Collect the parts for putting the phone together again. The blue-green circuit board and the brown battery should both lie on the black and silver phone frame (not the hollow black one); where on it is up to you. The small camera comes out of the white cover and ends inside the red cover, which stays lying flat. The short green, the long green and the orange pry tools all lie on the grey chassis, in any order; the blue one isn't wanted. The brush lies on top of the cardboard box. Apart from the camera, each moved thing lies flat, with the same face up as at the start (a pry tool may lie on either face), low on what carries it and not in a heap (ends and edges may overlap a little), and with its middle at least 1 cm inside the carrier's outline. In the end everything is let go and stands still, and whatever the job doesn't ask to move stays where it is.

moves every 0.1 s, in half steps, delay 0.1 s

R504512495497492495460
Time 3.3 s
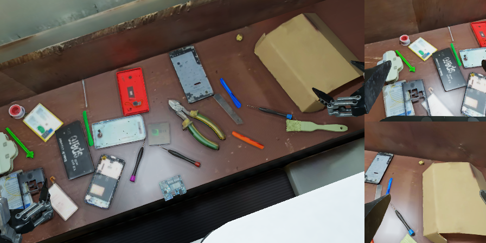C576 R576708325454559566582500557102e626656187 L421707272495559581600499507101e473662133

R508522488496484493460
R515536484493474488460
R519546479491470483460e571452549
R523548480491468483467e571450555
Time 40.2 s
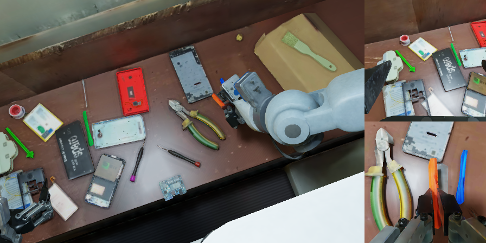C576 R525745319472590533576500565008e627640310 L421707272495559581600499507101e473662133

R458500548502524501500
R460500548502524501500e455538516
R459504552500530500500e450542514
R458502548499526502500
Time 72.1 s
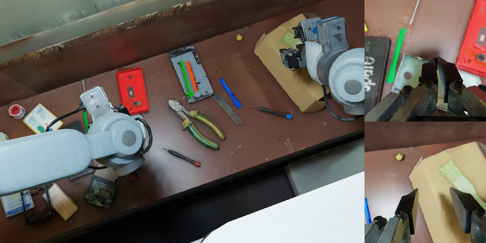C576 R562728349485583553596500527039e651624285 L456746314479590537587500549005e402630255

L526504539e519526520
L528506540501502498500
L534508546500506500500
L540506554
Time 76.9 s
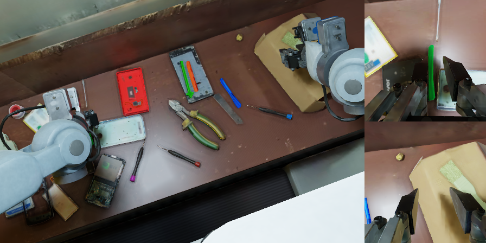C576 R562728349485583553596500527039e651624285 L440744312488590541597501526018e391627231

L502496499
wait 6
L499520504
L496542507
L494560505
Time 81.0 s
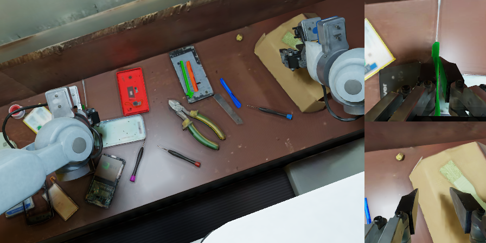C576 R562728349485583553596500527039e651624285 L442746315488590541596501526007e392631233

L564502530
L566502531e528538546
L566502531e531542543
L568504531
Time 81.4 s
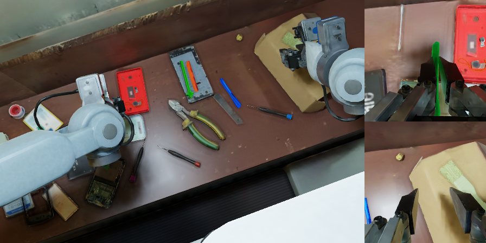C576 R562728349485583553596500527039e651624285 L456745321488590542597501526007e397637244

L566504531
L538502518
L536502517
L549504525
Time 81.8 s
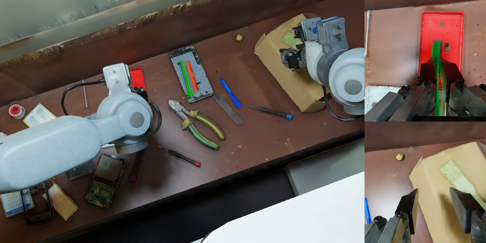C576 R562728349485583553596500527039e651624285 L467745326488590542597501526007e404642253

L570502532e546538541
L563502532e545540537
L566504531
L565502533
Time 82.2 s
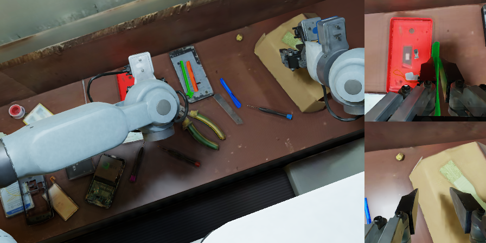C576 R562728349485583553596500527039e651624285 L478746332488590542597501526007e411648260

L563502532
L561504531
L563504532
L563504532
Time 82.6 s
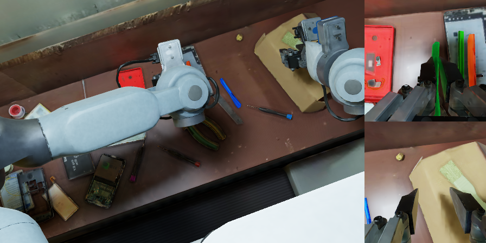C576 R562728349485583553596500527039e651624285 L493746339489590542597500526007e424652270

L560504531
L553506527
L536506519
L519518512
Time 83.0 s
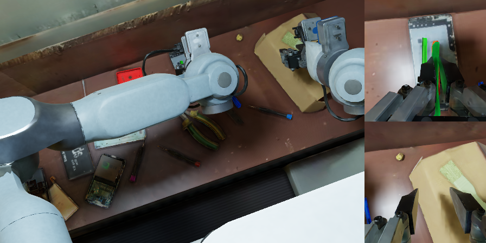C576 R562728349485583553596500527039e651624285 L505746345489590542597500526007e434654276

L511528505
L508530502
L506526502
L503522503
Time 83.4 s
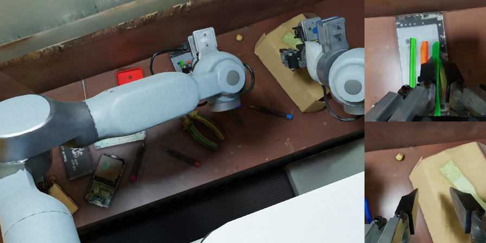C576 R562728349485583553596500527039e651624285 L508750346489590542597500526007e438656278

L504518501
L502516499
L504516501
L504516501
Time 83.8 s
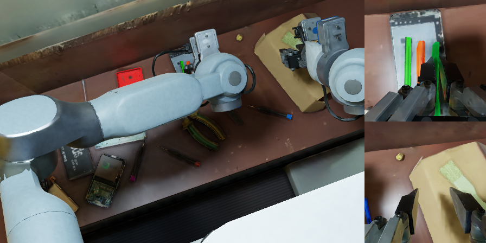C576 R562728349485583553596500527039e651624285 L509753347488590542596500526007e440658278

L502514501e506516494
L501510498500500500509e502514492
L499506496498498499509
L498502499500500500507
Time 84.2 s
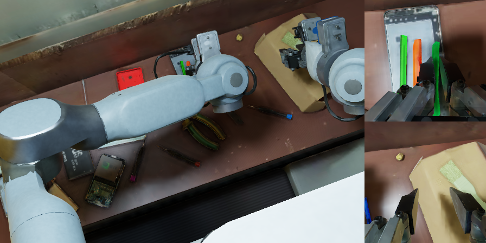C576 R562728349485583553596500527039e651624285 L510755347489590542597500526011e441660277

hold
hold
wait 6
L500480500
L500460500
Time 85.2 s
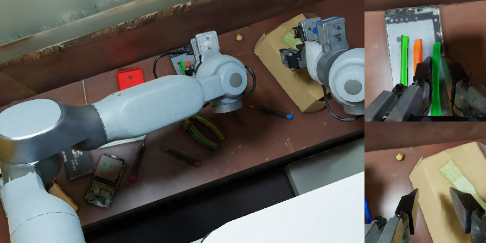C576 R562728349485583553596500527039e651624285 L510754347488590541597500526015e441659277

L506430494504498501500
L512414487506500500500
L525416472512502502525
L523426465520500504525
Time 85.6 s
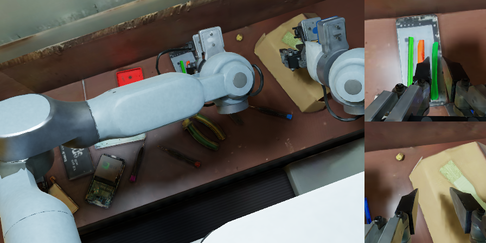C576 R562728349485583553596500527039e651624285 L510742344487589544596501527018e439656278

L521460471512502502518
L512488487502504501505
L499496502
hold
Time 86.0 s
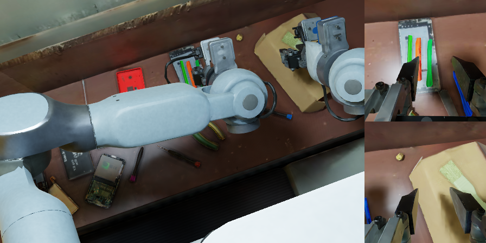C576 R562728349485583553596500527039e651624285 L513735340486585550597500526039e438654279

hold
hold
hold
hold
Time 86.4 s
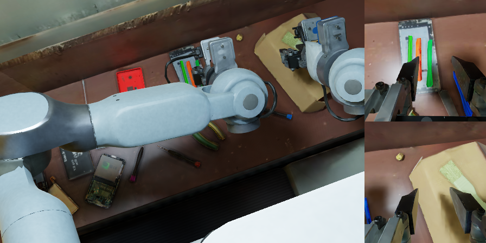C576 R562728349485583553596500527039e651624285 L513735340486585550597501526039e438654279

hold
hold
hold
hold
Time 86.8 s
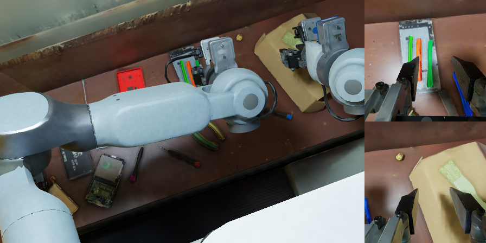C576 R562728349485583553596500527039e651624285 L513735340486585550597501526039e438654279

hold
hold
hold
hold
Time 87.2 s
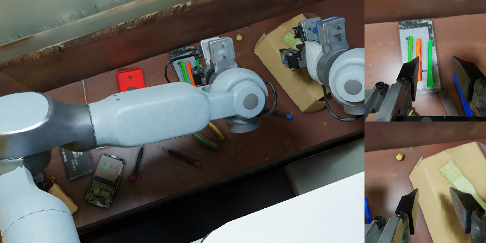C576 R562728349485583553596500527039e651624285 L513734340486585550597501526039e438654279

done
